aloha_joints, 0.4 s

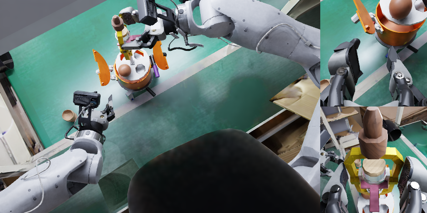R joints 16 -45 -12 -87 2 -33 5, 524 -8 437, 26 95 -19, 96 -26 -1, 78. L joints -19 -34 45 -130 -8 41 15, 433 121 253, 79 -41 -46, -48 -88 -4, 37. Camera 192 19 1037, 18 -7 -98, -37 -93 0
[-0.338, -0.585, 0.782, -2.276, -0.133, 0.707, 0.254, 0.30, 0.282, -0.789, -0.211, -1.515, 0.033, -0.579, 0.088, 0.65]

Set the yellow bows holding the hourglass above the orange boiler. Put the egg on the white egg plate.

[-0.361, -0.574, 0.728, -2.289, -0.214, 0.733, 0.211, 0.30, 0.229, -0.785, -0.169, -1.510, -0.005, -0.575, 0.074, 0.50]
